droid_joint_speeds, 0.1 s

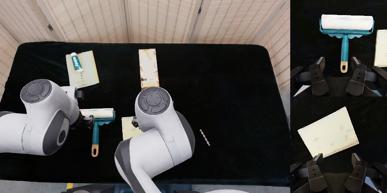R joints 12 -21 27 -158 13 139 -2, 300 -20 174, 1 -1 -100, -25 -97 1, 59. L joints -2 -28 4 -171 3 142 -54, 307 257 147, -2 0 -100, 13 -99 -1, 55. Camera 152 -9 867, 38 3 -92, 7 -100 -1

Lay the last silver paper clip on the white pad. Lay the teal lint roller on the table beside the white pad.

[0.00, 0.01, 0.01, 0.01, 0.00, 0.00, 0.01, 0.30, 0.01, 0.01, -0.01, 0.01, -0.01, 0.01, 0.00, 0.35]
